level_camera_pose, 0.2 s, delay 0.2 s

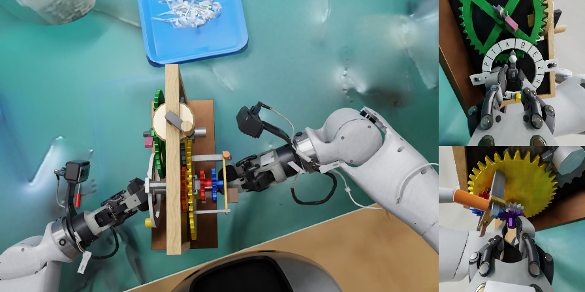R 7 819 74, -92 19 -35, -3 84 54, 18. L -132 822 64, 86 -8 50, 1 -98 -18, 19. Camera 946, 0 98 18, 100 0 0
R502705269408519465497584554018 L467706266586492550501402482019

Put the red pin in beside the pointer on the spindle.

R502705269408519465497584554014 L465706265586492550501402482033
